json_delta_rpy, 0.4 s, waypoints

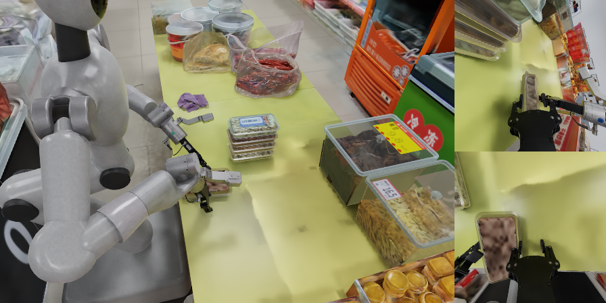R 316 -215 33, 28 18 -94, -9 -97 -21, 49. L 332 -96 76, 54 -65 -54, -5 -66 75, 51. Camera 242 -848 887, 16 70 -70, 98 -22 0

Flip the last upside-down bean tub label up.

{"right": {"position": {"x": -3.8, "y": -15.5, "z": -3.9}, "rotation": {"roll": 0.5, "pitch": 0.2, "yaw": 0.2}, "grip": 0.70}, "left": {"position": {"x": -6.7, "y": -47.3, "z": 36.3}, "rotation": {"roll": -1.4, "pitch": -0.3, "yaw": -1.0}, "grip": 0.70}}
